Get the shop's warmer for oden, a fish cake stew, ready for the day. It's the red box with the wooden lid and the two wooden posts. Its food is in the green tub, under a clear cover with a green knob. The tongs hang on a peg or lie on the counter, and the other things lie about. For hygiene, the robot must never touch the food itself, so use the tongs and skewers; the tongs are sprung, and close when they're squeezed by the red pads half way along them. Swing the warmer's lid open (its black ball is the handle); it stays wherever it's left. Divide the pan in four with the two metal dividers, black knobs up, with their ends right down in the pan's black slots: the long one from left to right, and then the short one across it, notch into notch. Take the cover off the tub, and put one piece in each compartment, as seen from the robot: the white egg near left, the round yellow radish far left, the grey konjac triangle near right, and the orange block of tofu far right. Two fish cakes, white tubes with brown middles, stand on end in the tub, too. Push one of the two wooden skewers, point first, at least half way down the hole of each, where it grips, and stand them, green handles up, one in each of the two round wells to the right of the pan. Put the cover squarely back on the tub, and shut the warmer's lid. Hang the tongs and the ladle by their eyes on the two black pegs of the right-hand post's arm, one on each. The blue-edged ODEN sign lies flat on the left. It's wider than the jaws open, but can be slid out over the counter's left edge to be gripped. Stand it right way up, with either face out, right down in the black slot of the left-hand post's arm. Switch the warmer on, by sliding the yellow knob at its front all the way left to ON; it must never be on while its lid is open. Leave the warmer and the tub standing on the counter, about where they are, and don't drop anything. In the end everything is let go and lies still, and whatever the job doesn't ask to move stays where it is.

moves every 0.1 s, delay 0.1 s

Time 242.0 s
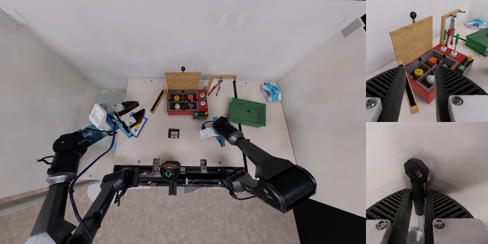C573 R560666280526597504482501598014 L462603298569529566569503427032

R494468514518506506490
R494467517521507507490
R493465520523507507490
R491465523524506508490
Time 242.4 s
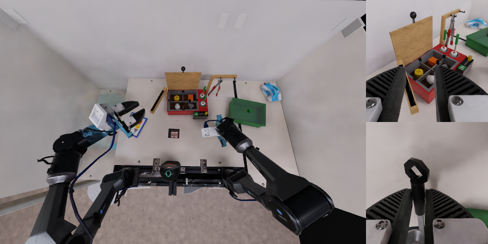C573 R560657284522595521491480598014 L462603298569529566569503427032

R491464524524506509490
R492464525524506510490
R492464526523506511490
R491465526523506511490
